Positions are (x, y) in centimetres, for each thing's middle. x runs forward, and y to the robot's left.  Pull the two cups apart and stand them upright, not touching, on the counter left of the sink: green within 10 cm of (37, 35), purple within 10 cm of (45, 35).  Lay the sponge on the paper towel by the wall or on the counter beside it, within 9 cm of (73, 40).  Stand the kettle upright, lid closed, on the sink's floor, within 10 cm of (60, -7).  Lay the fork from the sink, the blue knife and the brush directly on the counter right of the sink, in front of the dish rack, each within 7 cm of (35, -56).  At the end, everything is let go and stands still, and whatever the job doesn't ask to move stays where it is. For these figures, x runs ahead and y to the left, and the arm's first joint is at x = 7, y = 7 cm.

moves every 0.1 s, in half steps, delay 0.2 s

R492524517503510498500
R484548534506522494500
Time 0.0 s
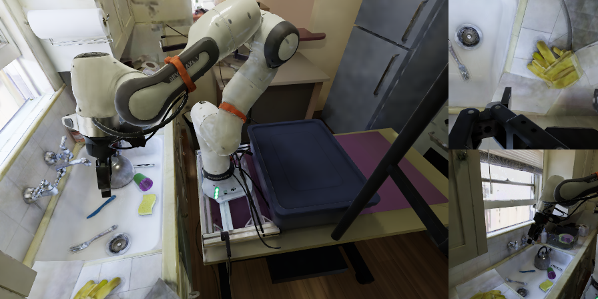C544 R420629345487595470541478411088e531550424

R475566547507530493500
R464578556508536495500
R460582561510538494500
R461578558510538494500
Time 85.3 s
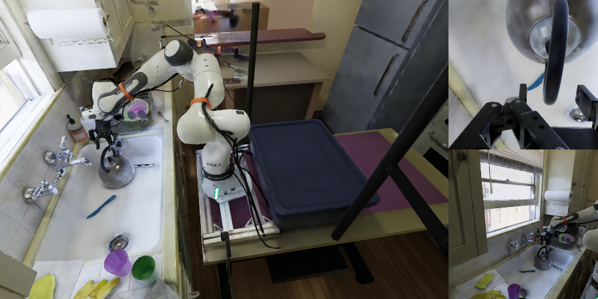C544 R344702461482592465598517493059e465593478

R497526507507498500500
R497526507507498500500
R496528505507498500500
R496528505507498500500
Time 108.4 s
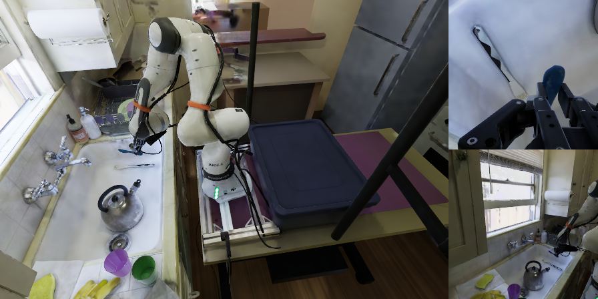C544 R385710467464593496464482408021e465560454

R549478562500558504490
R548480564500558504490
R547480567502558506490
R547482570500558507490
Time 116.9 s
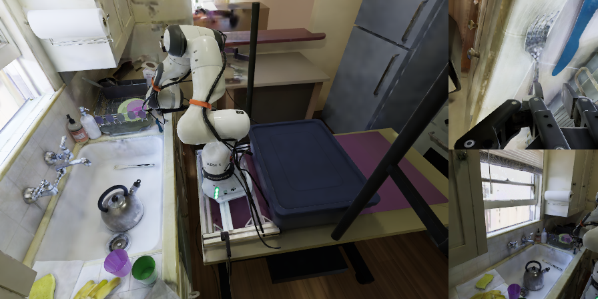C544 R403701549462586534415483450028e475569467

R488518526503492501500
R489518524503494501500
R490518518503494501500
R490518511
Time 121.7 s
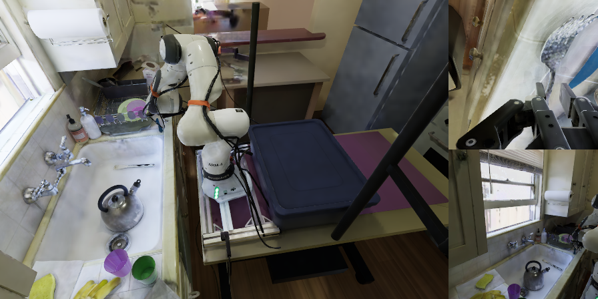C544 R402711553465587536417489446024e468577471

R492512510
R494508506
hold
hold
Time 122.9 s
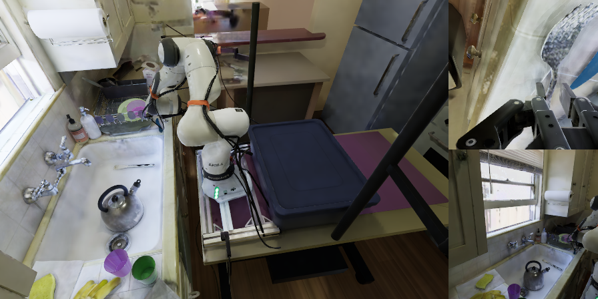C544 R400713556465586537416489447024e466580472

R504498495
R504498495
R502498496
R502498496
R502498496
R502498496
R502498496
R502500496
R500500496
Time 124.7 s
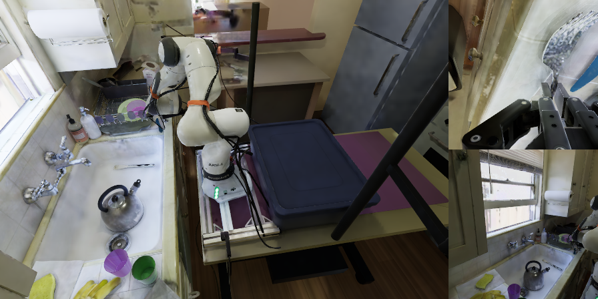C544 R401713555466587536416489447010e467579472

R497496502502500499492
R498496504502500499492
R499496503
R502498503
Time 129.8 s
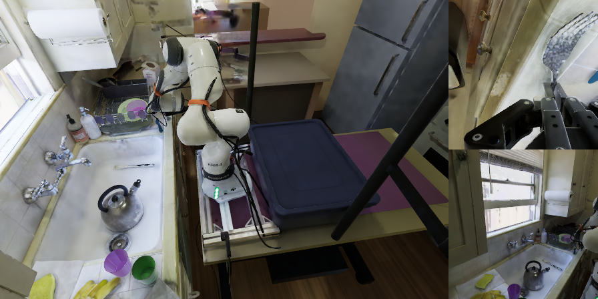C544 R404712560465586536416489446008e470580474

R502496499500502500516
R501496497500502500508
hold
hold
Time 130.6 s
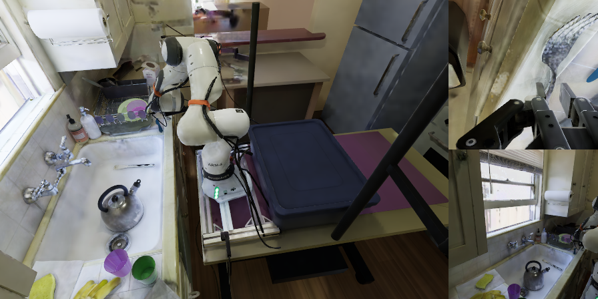C544 R404712560466586537416490447024e470580473

hold
R507458493498500504500
R515414483495500508500
R517408468492502510500
R523418454490502511500
R527448426488502508500
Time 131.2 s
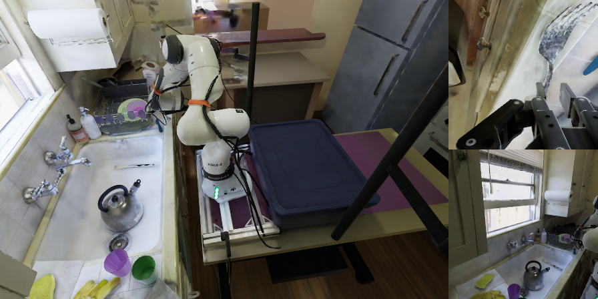C544 R404707560464585538416488447024e471577472

R524472404487502506500
R521484392487504506500
R518486391493504507500
R518486394494504506500
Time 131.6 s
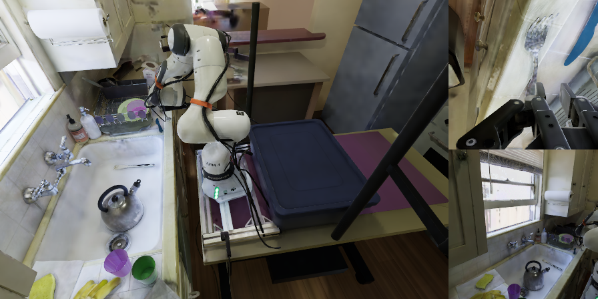C544 R407698551461585535415482450024e478568468

R519486396494506506500
R516486424496504505500
R508486424
R503488422498498504500
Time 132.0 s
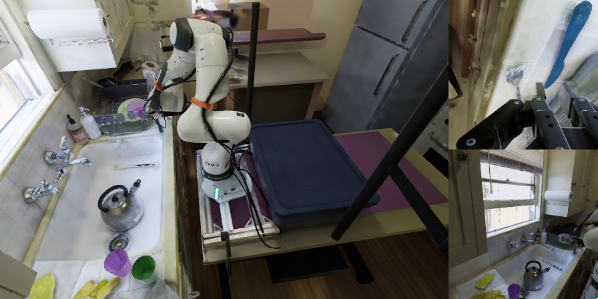C544 R409698535460586533415479452024e481563464

R497488417
R483492414498490501500
R471496414502482499500
R471492440502484499500
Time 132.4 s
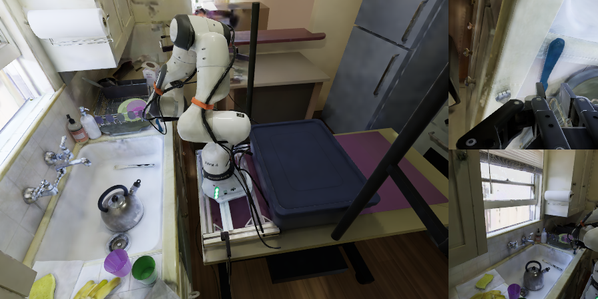C544 R410699523459586532415477452024e482560461

R454498454505476497500
R438502461508466495500
R418510464512456492500
R407520469512448490500
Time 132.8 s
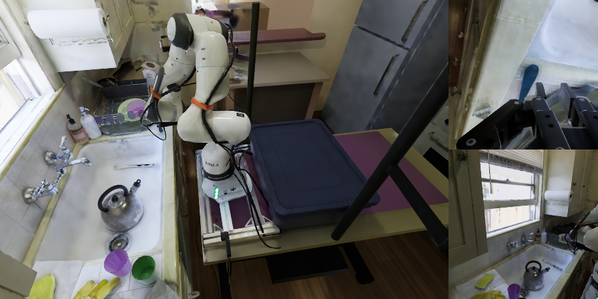C544 R406700512458587528419479446024e480559459

R425516486509460492500
R421528488507460493500
R420540487507456493500
R431542489506462494500
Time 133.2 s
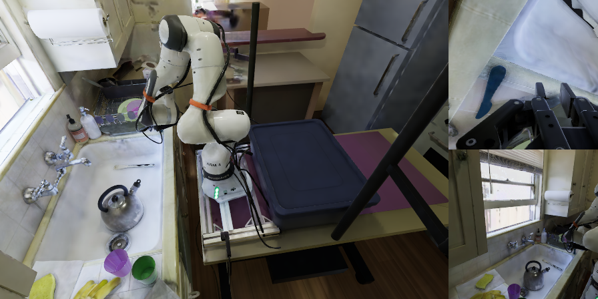C544 R396701505458587525430486430024e473560458

R425552483506460494500
R422560478507458493500
R426558481507460493500
R423566476507460493500
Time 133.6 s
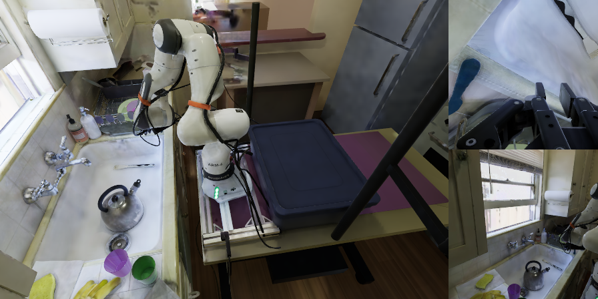C544 R389705501457588521442491419024e467563458

R423570473507458493500
R426572473507460493500
R427578471508460495500
R427582471508462495500
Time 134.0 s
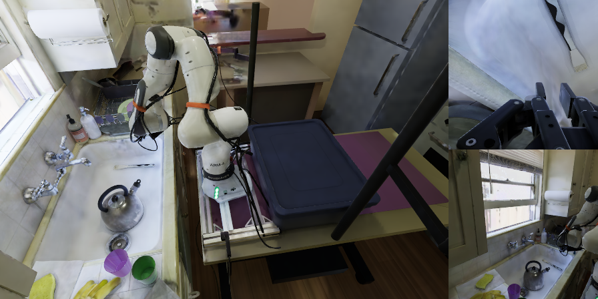C544 R381712495458589517457497410024e459568459

R424588470511460495500
R439570482508470497500
R438574485508472497500
R439580486509474499500
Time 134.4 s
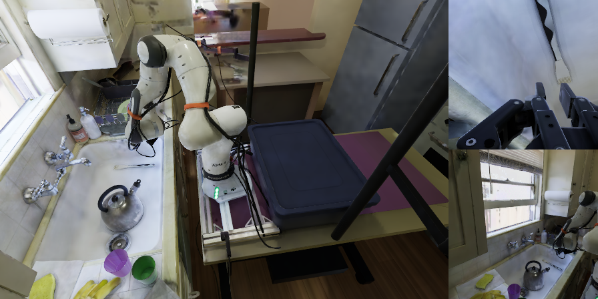C544 R373722489459590514472502404024e450575459

R438586488511474498500
R443578489509478499500
R448576493508484502500
R455570500507488503500
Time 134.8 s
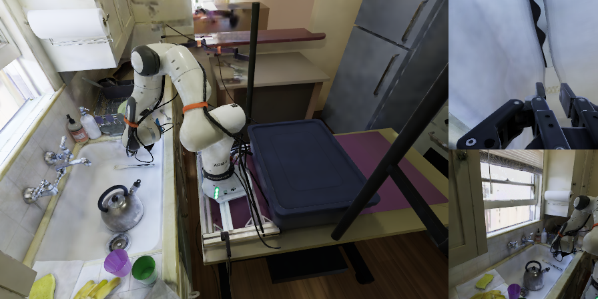C544 R368730485460591512483506402024e443582458

R461564506506490501500
R465558508506492501500
R468550509506492501500
R468544506504494502500
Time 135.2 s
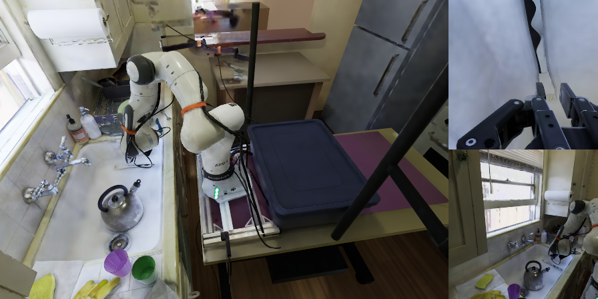C544 R364738483460591513487508401024e437589457

R472542504504494502500
R474540504504494502500
R475540506504494502500
R477538505504496502500
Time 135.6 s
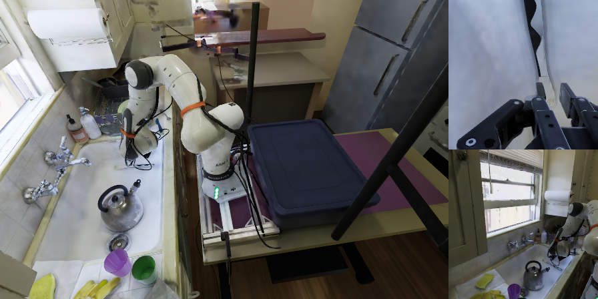C544 R362741483461591513488509401024e435593456

R478532507
R480528506
R482522505
R484520505
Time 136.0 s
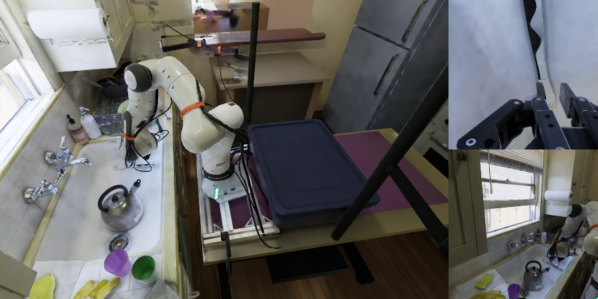C544 R361744483461591513489510401024e434595456

R484520505
R487520506
R489518505
R489514502
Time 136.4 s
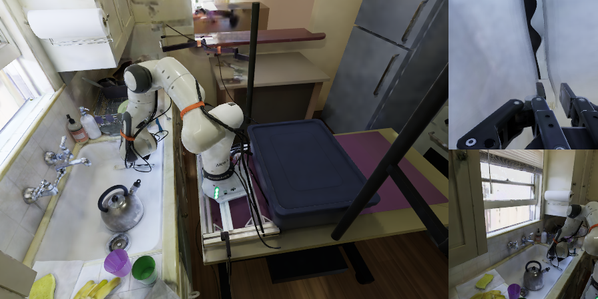C544 R360745483460591514489510401024e433596456

R493508500
R494502499
R496496498
R499494498
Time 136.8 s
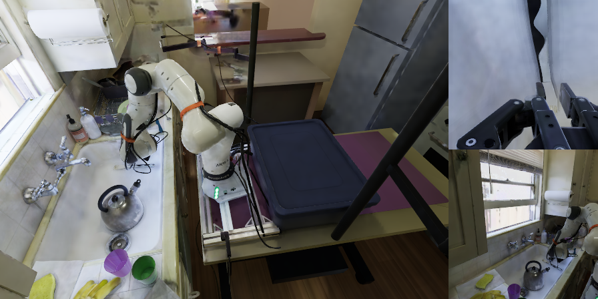C544 R359747484460590514490511401024e433599457

R501494497
R503494498
R504496500
R504496500
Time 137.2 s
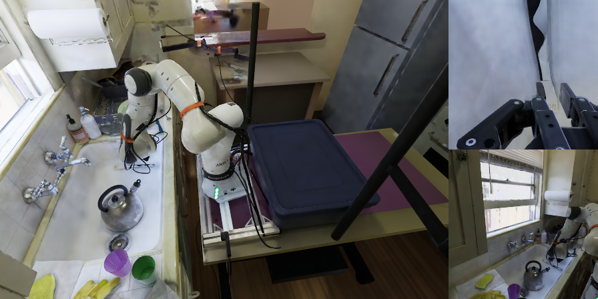C544 R359747483459590514490511401024e432599457

R504496500
R504496500
R504496500
R504496500
R504496500
R504496500
R504496500
R503496498
R502498496
R502498496
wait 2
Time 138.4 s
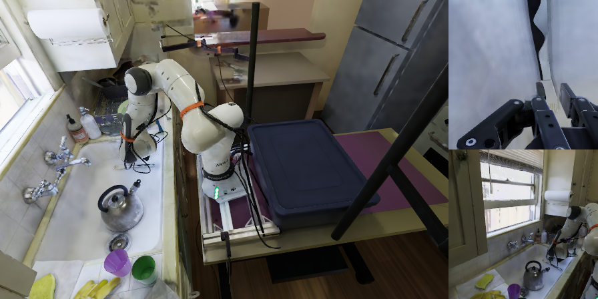C544 R359747483459590514490511401024e433599457

hold
hold
R497506502500498500516
R493512504500498500516
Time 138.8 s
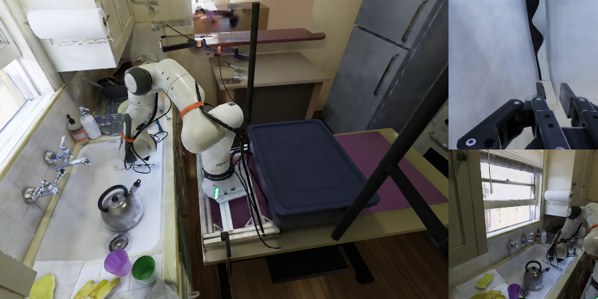C544 R359747483459590514490511401024e433599457

R492514503500498500513
R489518505500498500505
R487524506
R485526507
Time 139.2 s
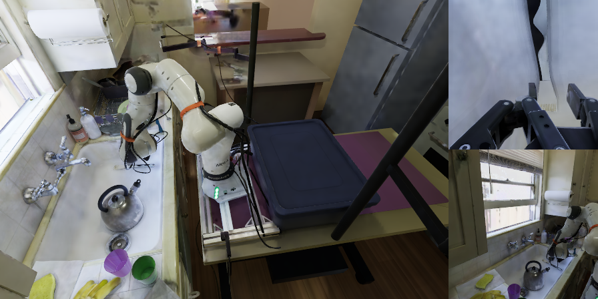C544 R359747483459590514490511401040e433599457

R483532506
R481536507497498499500
R483536506
R481538507
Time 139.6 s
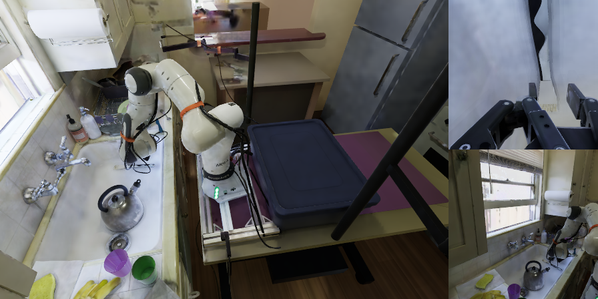C544 R359747484459590514490511401040e433599457

R481538507500496500500
R481536507
R480538506
R480538506
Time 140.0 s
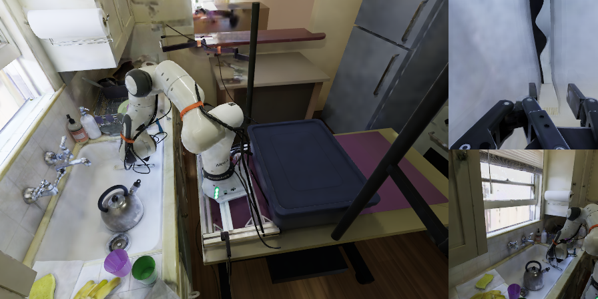C544 R358749484460591513491511401040e432601457

R482536505
R481538503
R481540503
R481538503
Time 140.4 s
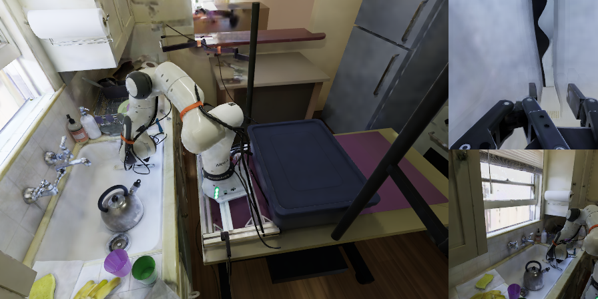C544 R358751485460590513491511401040e432603458

R481538503
R479540501
R479538501
R481536500
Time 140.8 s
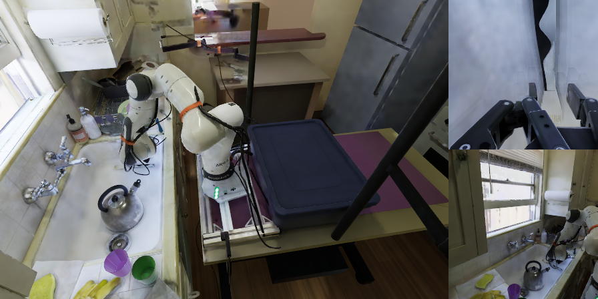C544 R357753485459590513491511401040e432606458

R483536499
R486534500
R486534500
R486534500
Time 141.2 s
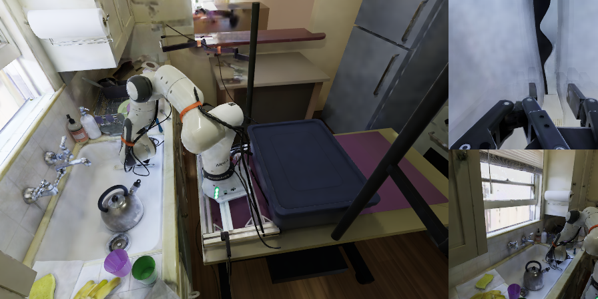C544 R356755485459590513491510401040e432608458

R485534498
R485534498
R485534498
R485534498
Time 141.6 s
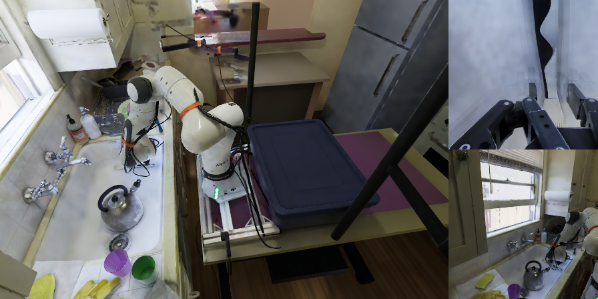C544 R356757485459590513491510401040e431609458

R485534498
R486534497
R486534497
R500500500500500500500
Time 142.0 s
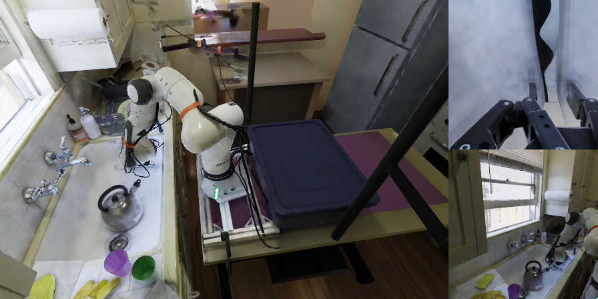C544 R356758485459590513491510401040e431611458

hold
hold
hold
hold
R502500499
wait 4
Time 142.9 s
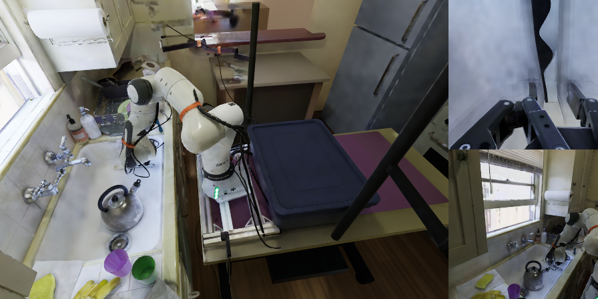C544 R356759485459590513491510401040e431611458

hold
hold
hold
hold
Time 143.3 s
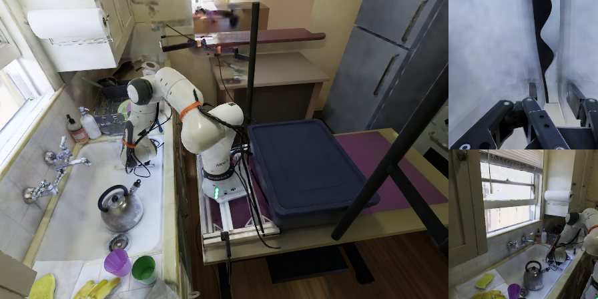C544 R356758486459590513491510401040e431611459

R499500498500500500460
R499500498500500500460
R499500498500500500463
R499500498500500500472
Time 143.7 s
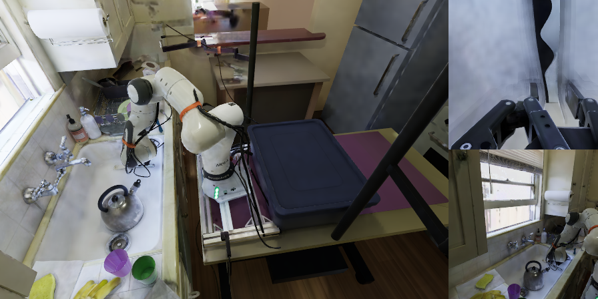C544 R356758486459590513491510401032e431611459

R499500498500500500481
R499502498500500500484
R499502498500500500484
R498500501500500500484
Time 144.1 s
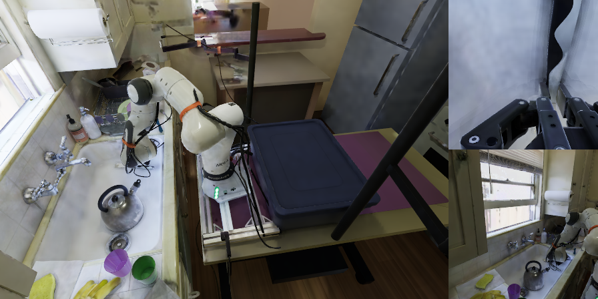C544 R356758485459590513491510401016e431610458

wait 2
R506454498498504501490
R514408496496506500490
R533368496491516501490
R551342494488526500490
R576342492483536499490
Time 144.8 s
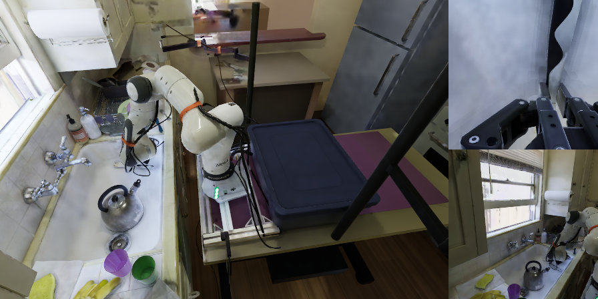C544 R356754485459590513489510401016e432606458

R593352486478544500490
R601372483477546501490
R604390484477548501490
R604406488477550501490
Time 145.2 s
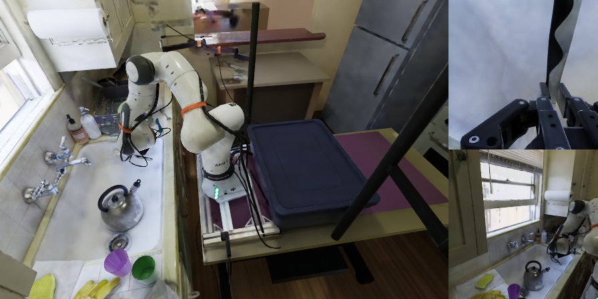C544 R363733486460590515471503404016e438586456

R600414493478550502490
R596422498481552503490
R593426505482552505490
R593434512485552502490
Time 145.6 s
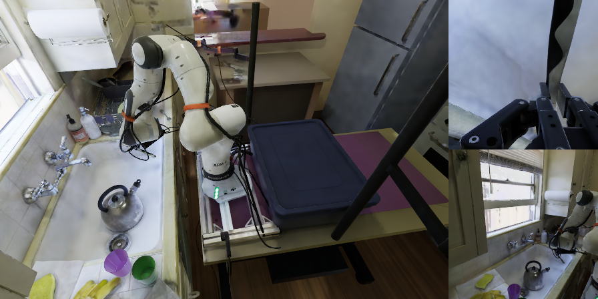C544 R377720486462591516447493415016e449572454

R591440516486552504490
R590450523488552503490
R588458527489554502490
R587466540492552503490
